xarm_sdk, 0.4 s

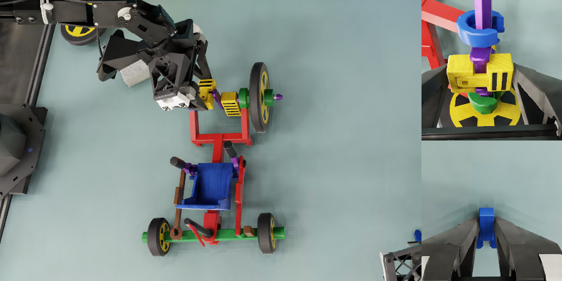R -159 -331 13, 23 5 -97, -15 99 1, 11. L 83 14 90, -15 -27 -95, 99 0 -16, 51. Camera -244 -205 707, 34 29 -89, 10 -96 -27
right.set_servo_cartesian([-159.3, -331.1, 13.3, 179.3, 13.6, -171.6])
right.set_gripper_position(140)
left.set_servo_cartesian([83.3, 14.1, 89.6, -170.7, 15.3, 92.2])
left.set_gripper_position(638)

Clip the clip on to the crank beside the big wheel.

right.set_servo_cartesian([-162.4, -318.3, 50.0, 176.7, 11.4, -174.4])
right.set_gripper_position(0)
left.set_servo_cartesian([83.2, 14.1, 89.7, -170.7, 15.3, 92.4])
left.set_gripper_position(489)
